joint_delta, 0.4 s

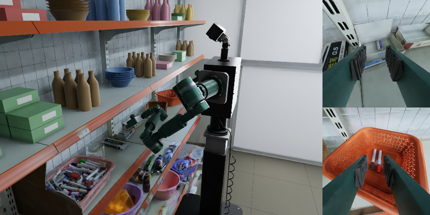R joints 104 -68 -27 -102 -148 -85 147, 458 -749 133, 81 -10 -58, -12 -99 -1, 28. L joints 41 86 -18 -81 2 77 -74, 539 77 93, 76 -20 -62, -26 -97 0, 32. Camera -225 1396 779, 35 -87 -34, -93 -37 0

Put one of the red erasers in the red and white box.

R500500500500500500500501 L525472493439518518504499
